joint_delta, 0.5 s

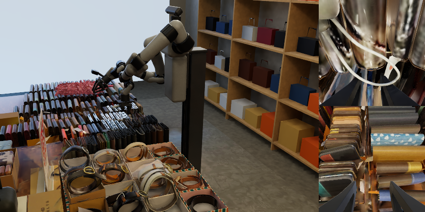R joints 24 19 16 -143 17 65 -5, 492 -279 184, 77 0 -64, 0 -100 0, 44. L joints -49 -14 -99 -68 56 68 2, 320 -110 60, 0 8 -100, -100 -4 -1, 25. Torso joints 706. Base. Camera 727 1817 830, -29 -89 -34, -95 31 0

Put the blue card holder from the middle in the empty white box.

R500500500500500500500501 L500500499500497495496475 B500500500
